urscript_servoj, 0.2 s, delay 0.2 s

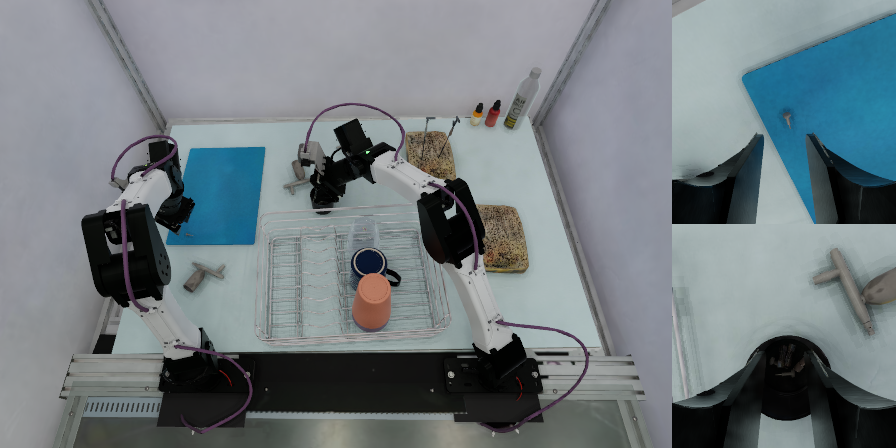R joints 32 140 116 -28 -41 -38, 444 78 59, 6 80 -60, 100 -8 -2, 30. L joints 13 104 73 -43 -23 -53, 353 424 64, 16 43 -89, 93 -37 -1, 33. Camera -177 1 952, 51 3 -86, 1 -100 -3
servoj([0.5508, 2.4393, 2.0185, -0.4932, -0.7097, -0.6692]) # right
rq_move(166) # right
servoj([0.2237, 1.8121, 1.2657, -0.7449, -0.3942, -0.9168]) # left
rq_move(156) # left

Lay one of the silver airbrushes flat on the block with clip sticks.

servoj([0.5480, 2.4236, 2.1583, -0.6539, -0.7108, -0.6735]) # right
rq_move(168) # right
rq_move(154) # left
